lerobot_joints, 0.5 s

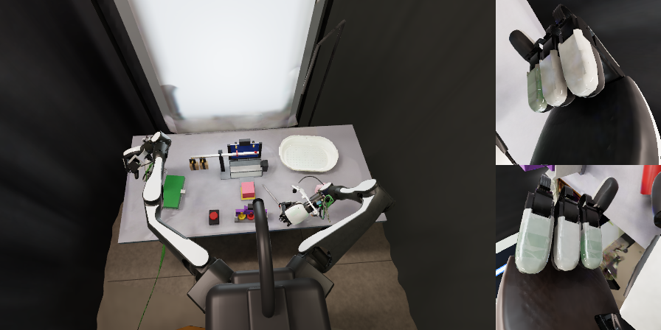R joints -60 -49 61 -85 67 -86, 280 -172 46, 25 16 -95, 56 -83 1, 32, tips 33 98 73, 37 44 78, 25 72 2, 41 69 -11, 56 66 -23. L joints 13 -77 121 45 80 33, 421 499 165, -44 -8 -90, 39 88 -27, 36, tips 28 -104 74, 31 -46 81, 11 -76 7, 25 -76 -5, 40 -76 -18. Camera -139 41 1219, 50 -3 -87, -5 -100 1
{"right_j1.pos": -59.9, "right_j2.pos": -48.9, "right_j3.pos": 61.1, "right_j4.pos": -85.2, "right_j5.pos": 67.0, "right_j6.pos": -86.1, "right_grip.pos": 34, "right_thumb_x.pos": 32.7, "right_thumb_y.pos": 97.8, "right_thumb_z.pos": 73.1, "right_index_x.pos": 36.7, "right_index_y.pos": 43.9, "right_index_z.pos": 78.4, "right_middle_x.pos": 25.0, "right_middle_y.pos": 71.7, "right_middle_z.pos": 1.7, "right_ring_x.pos": 40.7, "right_ring_y.pos": 68.7, "right_ring_z.pos": -10.6, "right_little_x.pos": 56.1, "right_little_y.pos": 65.7, "right_little_z.pos": -22.8, "left_j1.pos": 12.8, "left_j2.pos": -76.6, "left_j3.pos": 121.4, "left_j4.pos": 45.4, "left_j5.pos": 80.5, "left_j6.pos": 32.8, "left_grip.pos": 38, "left_thumb_x.pos": 28.4, "left_thumb_y.pos": -104.2, "left_thumb_z.pos": 74.0, "left_index_x.pos": 31.4, "left_index_y.pos": -46.4, "left_index_z.pos": 81.2, "left_middle_x.pos": 10.8, "left_middle_y.pos": -76.3, "left_middle_z.pos": 7.1, "left_ring_x.pos": 25.3, "left_ring_y.pos": -76.4, "left_ring_z.pos": -5.0, "left_little_x.pos": 40.5, "left_little_y.pos": -76.1, "left_little_z.pos": -17.8}

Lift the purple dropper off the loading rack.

{"right_j1.pos": -60.6, "right_j2.pos": -46.5, "right_j3.pos": 59.8, "right_j4.pos": -84.3, "right_j5.pos": 67.6, "right_j6.pos": -87.5, "right_grip.pos": 41, "right_thumb_x.pos": 32.7, "right_thumb_y.pos": 97.3, "right_thumb_z.pos": 73.0, "right_index_x.pos": 36.7, "right_index_y.pos": 44.4, "right_index_z.pos": 78.2, "right_middle_x.pos": 25.0, "right_middle_y.pos": 71.7, "right_middle_z.pos": 1.7, "right_ring_x.pos": 40.7, "right_ring_y.pos": 68.7, "right_ring_z.pos": -10.5, "right_little_x.pos": 56.1, "right_little_y.pos": 65.7, "right_little_z.pos": -22.8, "left_j1.pos": 12.4, "left_j2.pos": -75.3, "left_j3.pos": 118.8, "left_j4.pos": 45.7, "left_j5.pos": 81.2, "left_j6.pos": 32.0, "left_grip.pos": 43, "left_thumb_x.pos": 28.4, "left_thumb_y.pos": -104.1, "left_thumb_z.pos": 74.0, "left_index_x.pos": 31.5, "left_index_y.pos": -47.1, "left_index_z.pos": 81.0, "left_middle_x.pos": 10.8, "left_middle_y.pos": -76.3, "left_middle_z.pos": 7.1, "left_ring_x.pos": 25.3, "left_ring_y.pos": -76.4, "left_ring_z.pos": -5.0, "left_little_x.pos": 40.5, "left_little_y.pos": -76.1, "left_little_z.pos": -17.8}
